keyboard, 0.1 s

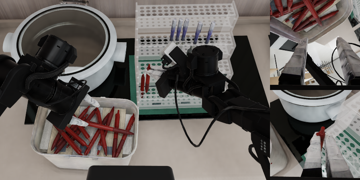R 50 655 458, -74 38 56, 61 1 79, 9. L -98 617 306, 48 87 11, 51 -38 77, 45. Camera 854, 1 86 52, 100 -2 0

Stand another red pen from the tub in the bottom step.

R> r1 i1 x9 L> a7 f3 w1 k5 q5 l1
